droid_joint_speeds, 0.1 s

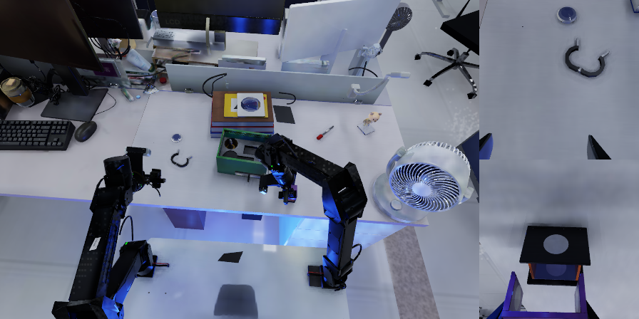R joints 35 111 82 -77 19 -47, 274 -180 66, -5 -43 -90, 100 -8 -2, 46. L joints 10 46 39 -37 6 8, 263 322 158, 70 0 -72, -1 -100 -1, 63. Camera -137 9 932, 52 1 -85, 5 -100 2

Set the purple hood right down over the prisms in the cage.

[0.00, 0.00, 0.02, -0.01, 0.00, 0.00, 0.59, 0.00, 0.00, 0.00, 0.00, 0.00, 0.00, 0.28]
